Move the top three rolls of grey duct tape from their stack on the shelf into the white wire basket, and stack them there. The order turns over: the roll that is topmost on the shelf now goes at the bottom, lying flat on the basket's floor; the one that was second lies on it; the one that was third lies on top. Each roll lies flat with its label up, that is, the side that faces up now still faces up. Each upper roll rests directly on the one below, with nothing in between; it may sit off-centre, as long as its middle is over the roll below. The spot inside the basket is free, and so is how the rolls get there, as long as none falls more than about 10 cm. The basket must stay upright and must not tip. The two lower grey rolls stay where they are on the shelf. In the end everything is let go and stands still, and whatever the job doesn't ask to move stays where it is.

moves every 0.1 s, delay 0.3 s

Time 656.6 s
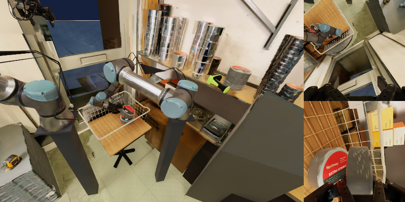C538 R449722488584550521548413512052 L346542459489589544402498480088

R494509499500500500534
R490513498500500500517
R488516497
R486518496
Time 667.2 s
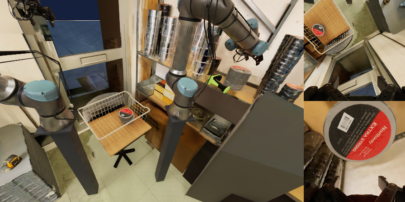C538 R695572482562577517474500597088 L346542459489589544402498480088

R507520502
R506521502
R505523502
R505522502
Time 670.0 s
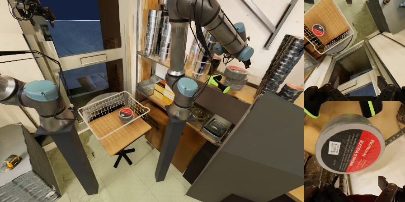C538 R677575477567573517495481598088 L346542459489589544402498480088

R472482494523519496500
R472482494523518497500
R472482493524518497500
R472482493524518497500
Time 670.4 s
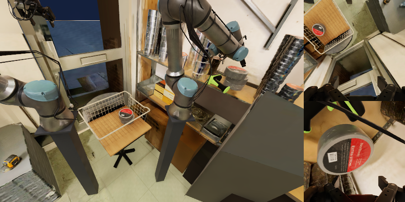C538 R672570476571568518509465593088 L346542459489589544402498480088

R472482493525517497500
R472482493525517497500
R472482493525516497500
R472482493525516497500
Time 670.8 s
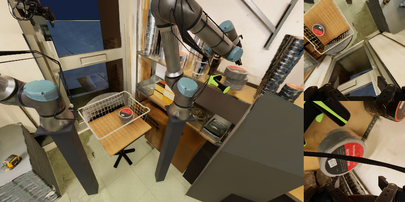C538 R664565474577561520523446581088 L346542459489589544402498480088

R475492494522514497500
R479502495520512498500
R484508497516509499500
R486514497514507499500
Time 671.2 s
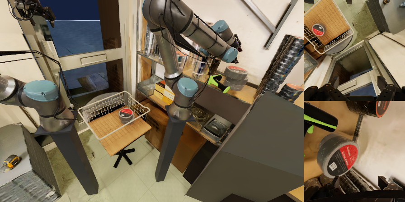C538 R658561472581555521531430564088 L346542459489589544402498480088

R487517497513507499500
R489517498511506499500
R491519498511505499500
R493521499510505499500
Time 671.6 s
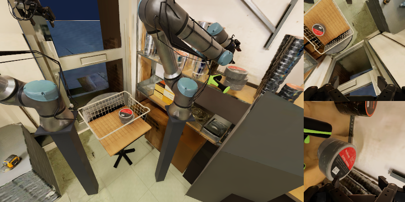C538 R654562471584550522535421550088 L346542459489589544402498480088

R495524499510505499500
R496525499510505499500
R497525499509505499500
R497525500509504500500
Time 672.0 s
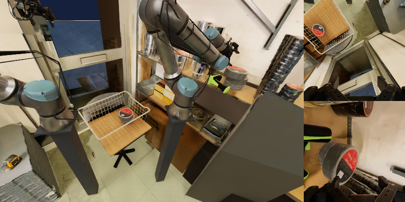C538 R652565471585548522536417542088 L346542459489589544402498480088

R497524500509504500500
R497523500509504500500
R497522500509504499500
R497521500508503499500
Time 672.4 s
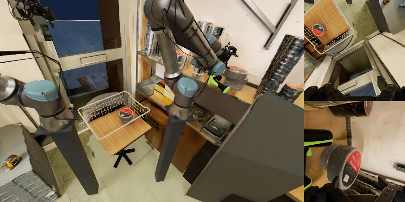C538 R651571470586545522537413534088 L346542459489589544402498480088

R497519500507503499500
R497516500506502500500
R497514500505502500500
R497513500505502500500
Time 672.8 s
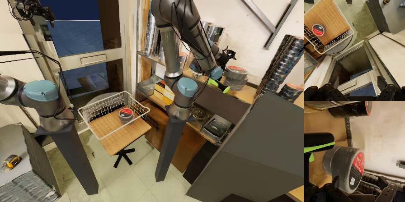C538 R651576470587543523537411526088 L346542459489589544402498480088

R498512500504502500500
R498512500504502500500
R498511500504502500500
R498510500504501500500
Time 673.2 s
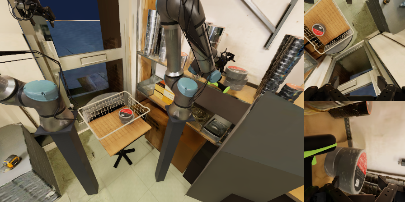C538 R650580470588541523537409520088 L346542459489589544402498480088

R498509500503501500500
R498509500503501500500
R499508499
R499507499502501500500
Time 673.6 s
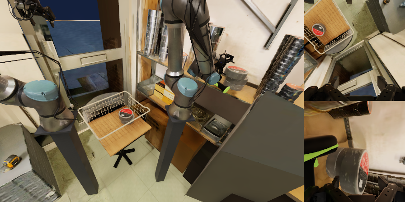C538 R650582470589540523537409517088 L346542459489589544402498480088

R499506499
R499506500502501500500
R499506500
R499506500502501500500
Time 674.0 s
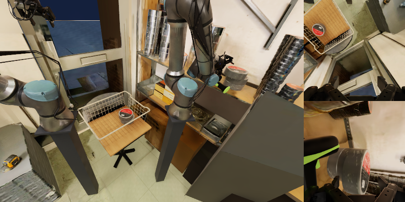C538 R650583470589539523537408515088 L346542459489589544402498480088

R499506500
R499506500502501500500
R499505500
R499505500
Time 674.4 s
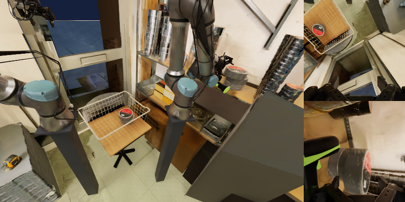C538 R650585470589539523537408513088 L346542459489589544402498480088

R499505500502501500500
R498505500
R498505500
R499504500
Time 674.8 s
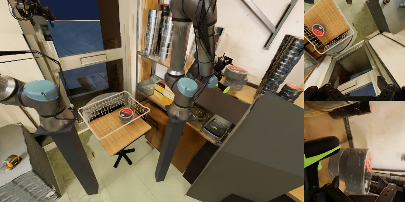C538 R649586470589538523537408512088 L346542459489589544402498480088

R499503500
R499502500
hold
hold
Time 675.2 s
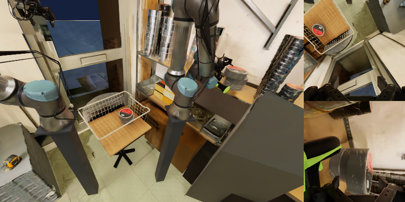C538 R649586470590538523536407510088 L346542459489589544402498480088

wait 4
R506502502
R511504503
R516506504
R520507505501500500500
R522507505
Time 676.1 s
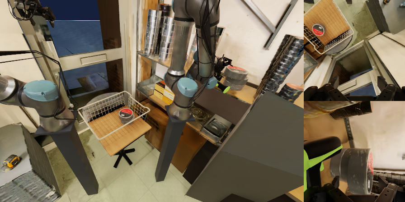C538 R649587470589538523537408510088 L346542459489589544402498480088

R523508505
R524508505
R521507504
R519506504
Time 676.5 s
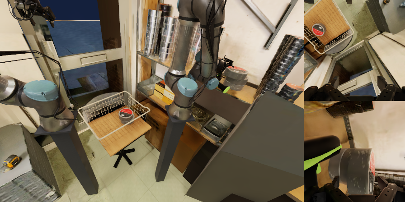C538 R653589471589538523537408510088 L346542459489589544402498480088

R516505503
R512495503500499499460
R509485502500499499460
R507476502500499499460
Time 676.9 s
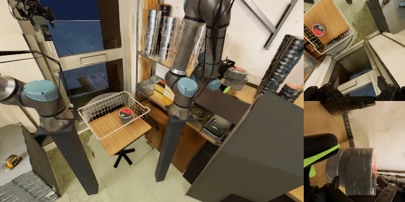C538 R658591472589538523537408509088 L346542459489589544402498480088

R506470501
R505466501500500500460
R505465501500500500460
R502465500500500500460
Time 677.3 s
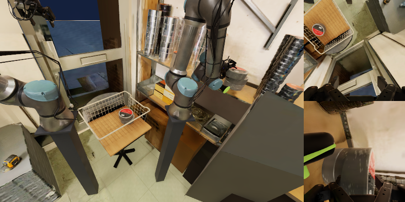C538 R660589473589538524537408510070 L346542459489589544402498480088

R500465499500500500460
R497465499500500499460
R496465498500500499460
R477460494500502500460
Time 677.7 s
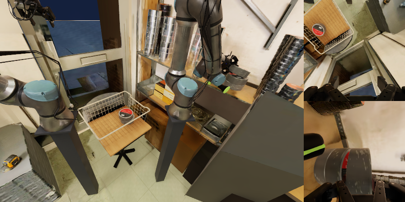C538 R661581473589539524537408510054 L346542459489589544402498480088

R459455490500504501460
R441450486500506501460
R429447483500507502490
R443458486500506501490
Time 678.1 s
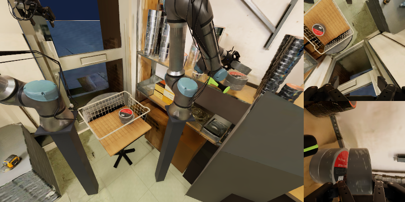C538 R659574473589539524538408510052 L346542459489589544402498480088

R440458485499506501490
R437457484499507502490
R430452483499507502490
R444461486500506502490
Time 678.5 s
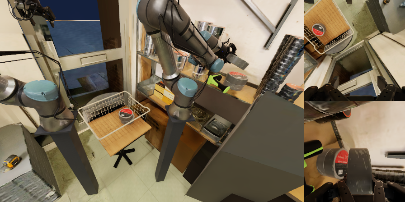C538 R645563470589541519540409508052 L346542459489589544402498480088

R440458484500506501490
R437456483500506501490
R431452482500507502490
R444460485500506501490
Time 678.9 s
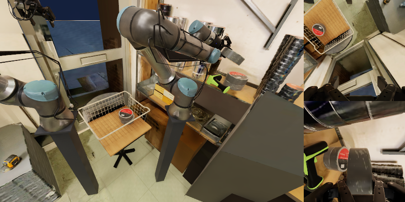C538 R632554467589543514542410507052 L346542459489589544402498480088

R441457484500506501490
R438455483500506501490
R431451482500507502490
R445459485500505501490
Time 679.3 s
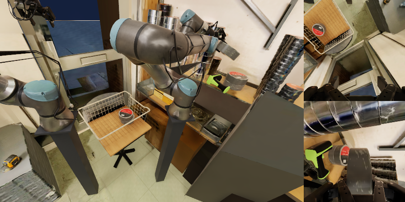C538 R617545463589545509545411505052 L346542459489589544402498480088

R444458485500505501490
R458466487500504500490
R453465487500504500490
R462471489500504500490
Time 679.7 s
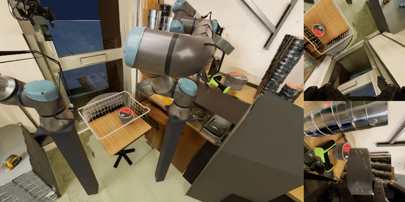C538 R602536460588547504547412503052 L346542459489589544402498480088

R453465487500505500490
R463472489500504500490
R473478492
R484486494
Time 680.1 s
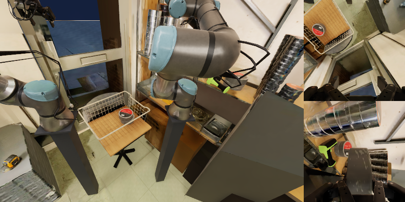C538 R589528457587548501548413501052 L346542459489589544402498480088

R492492497
R496495499
R498497500
R500498500
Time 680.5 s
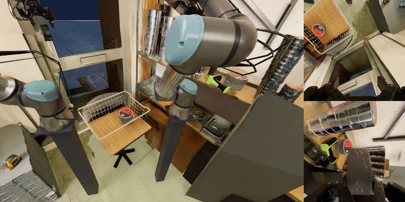C538 R582523454587549498549413500052 L346542459489589544402498480088

hold
hold
hold
hold
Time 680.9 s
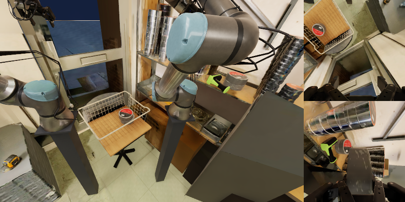C538 R581522454588548498548412500052 L346542459489589544402498480088

R500501502
R496502509500499500490
R491504521500498501490
R484506537
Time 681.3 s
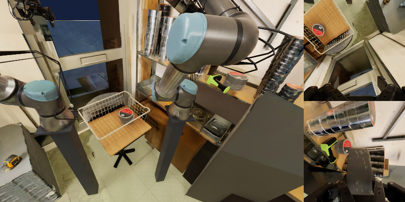C538 R581521454587548498548413500052 L346542459489589544402498480088

R476510553500497502490
R467515568500496503490
R456522581500495504490
R443531593500494504490
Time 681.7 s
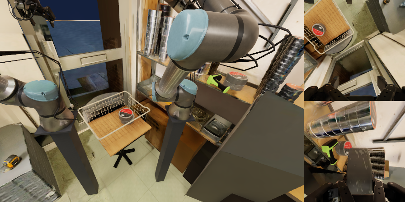C538 R580522457587549499549413500052 L346542459489589544402498480088

R430541601500494504490
R442535580500495503490
R430545582500495503490
R418558584500495503490
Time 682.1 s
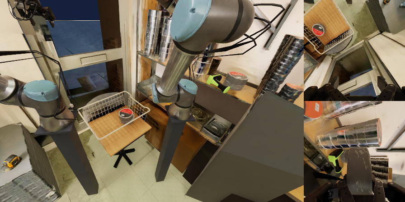C538 R570527477586551502551414502052 L346542459489589544402498480088

R432549566500496502490
R416565571500496502490
R401581571500496502490
R418568555500496502490
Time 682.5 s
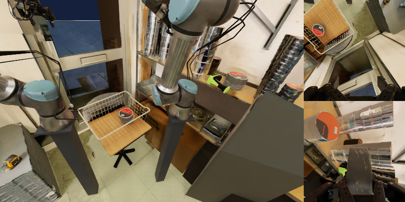C538 R554537497584554506553416504052 L346542459489589544402498480088

R401587555499496502490
R426567537499497501490
R408588537499497501490
R429569525
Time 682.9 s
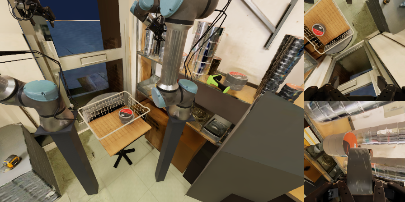C538 R534553514583555509555416506052 L346542459489589544402498480088

R410593523500497500490
R430574515
R412599511500497500490
R432578506
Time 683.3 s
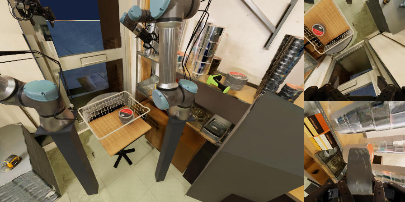C538 R516569522582556510555417508052 L346542459489589544402498480088

R416604499500497500490
R435582497
R421608488500497499490
R440584488
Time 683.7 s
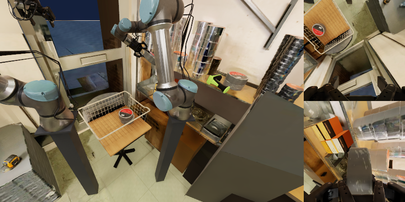C538 R498589526582556512555417509052 L346542459489589544402498480088

R428609477
R446585480
R437609468500498498490
R453584474
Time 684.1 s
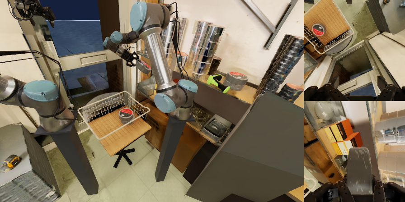C538 R479614525582556514555417511052 L346542459489589544402498480088

R447606462500497498490
R446622451500497497490
R458601457500498498490
R459612448501498497490
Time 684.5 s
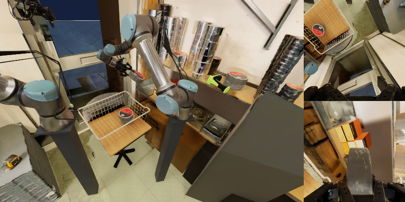C538 R465637520582555516554416512052 L346542459489589544402498480088

R465614443501498497490
R474590453501498498490
R478592449501498498490
R483588449501498498490
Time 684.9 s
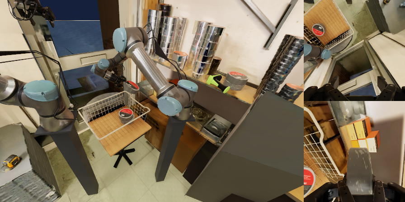C538 R454663509583553517552415512052 L346542459489589544402498480088

R487585449501499497490
R491575454501499497490
R495557464
R497538475
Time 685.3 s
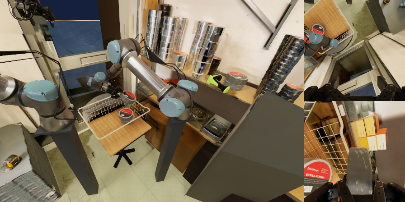C538 R448685498583552519550415513052 L346542459489589544402498480088

R499522484
R499512490
R500507494
R500504496
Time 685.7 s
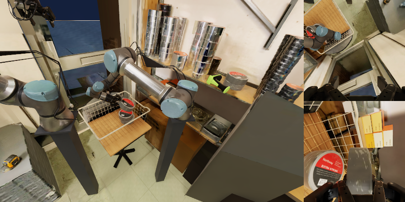C538 R446700489584550520549414512052 L346542459489589544402498480088

R500503497
R500502497
R500501498
hold
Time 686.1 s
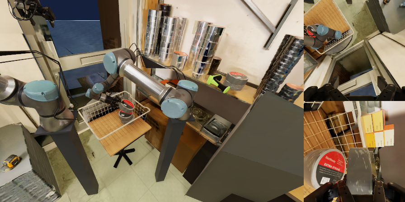C538 R446702488584550520549413512052 L346542459489589544402498480088

hold
hold
hold
hold
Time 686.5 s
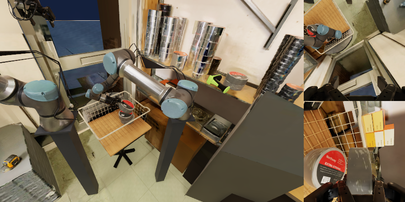C538 R446703487584550520548413512052 L346542459489589544402498480088

R500505501
R500511501
R500517502
R500521502
R500524502501500501490
R500519502
R500515501
R500512501
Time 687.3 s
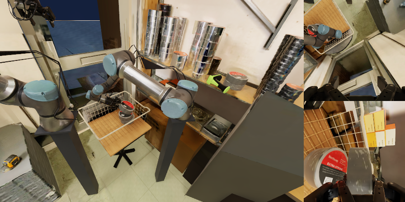C538 R446706487584550520548413512052 L346542459489589544402498480088

R500509501500500500537
R499507501500500500537
R498506500500500500537
R498506500500500500537
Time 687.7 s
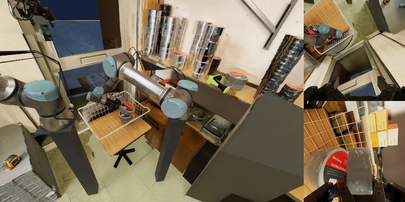C538 R446710487584550521549414512052 L346542459489589544402498480088

R494510499500500500534
R491513498500500500517
R488516497
R487518496
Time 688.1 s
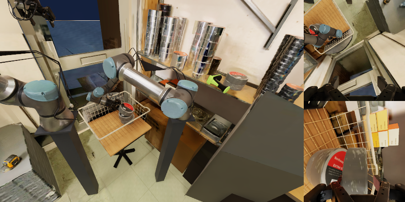C538 R445711488584550521549414512079 L346542459489589544402498480088

R486519496
R485520496
R486518496
R484513496
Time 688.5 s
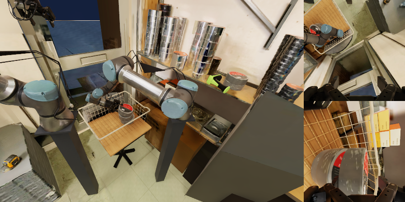C538 R443714487584550521549414512088 L346542459489589544402498480088

R482507495
R480502495
R484500495
R483481495
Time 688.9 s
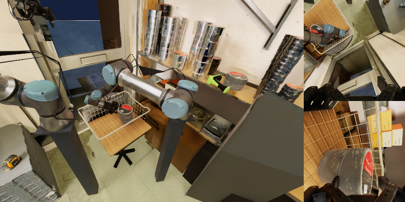C538 R439719486584550521549414512088 L346542459489589544402498480088

R482463495
R477448494
R471435494
R468431493
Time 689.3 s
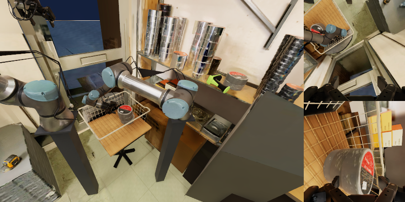C538 R435718485584550521549413512088 L346542459489589544402498480088

R466429492
R465429492
R465428492
R473445494
